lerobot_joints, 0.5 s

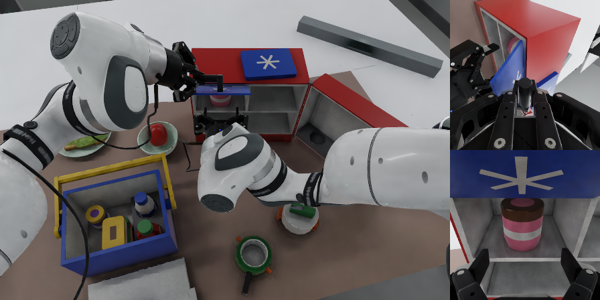R joints 4 19 32 -114 -111 124 127, 682 -115 200, 94 -24 -26, -24 -97 1, 88. L joints -28 20 -9 -83 -24 142 -85, 673 -56 340, 39 -59 -71, 79 -18 59, 19. Camera 135 9 834, 54 -13 -83, -23 -97 0
{"right_j1.pos": 4.3, "right_j2.pos": 18.7, "right_j3.pos": 31.6, "right_j4.pos": -113.9, "right_j5.pos": -110.5, "right_j6.pos": 123.7, "right_j7.pos": 126.7, "right_grip.pos": 100, "left_j1.pos": -28.1, "left_j2.pos": 20.2, "left_j3.pos": -9.0, "left_j4.pos": -83.3, "left_j5.pos": -24.2, "left_j6.pos": 142.5, "left_j7.pos": -85.3, "left_grip.pos": 22}

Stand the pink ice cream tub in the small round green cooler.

{"right_j1.pos": 5.5, "right_j2.pos": 19.3, "right_j3.pos": 30.6, "right_j4.pos": -113.1, "right_j5.pos": -111.0, "right_j6.pos": 123.1, "right_j7.pos": 127.7, "right_grip.pos": 100, "left_j1.pos": -28.0, "left_j2.pos": 19.9, "left_j3.pos": -9.1, "left_j4.pos": -83.4, "left_j5.pos": -24.4, "left_j6.pos": 142.5, "left_j7.pos": -85.2, "left_grip.pos": 0}
